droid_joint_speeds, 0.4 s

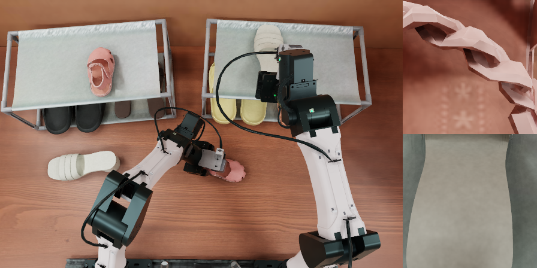R joints 11 109 115 -56 9 10, 494 -184 287, 65 -3 -76, -5 -100 0, 72. L joints -28 123 79 -38 34 76, 322 -24 17, -16 -55 -82, -96 27 0, 55. Camera 152 6 969, 28 0 -96, 1 -100 0

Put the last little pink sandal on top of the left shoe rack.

[0.00, 0.00, 0.00, 0.00, 0.00, 0.00, 0.22, -0.01, -0.08, 0.07, -0.12, -0.01, -0.01, 0.57]
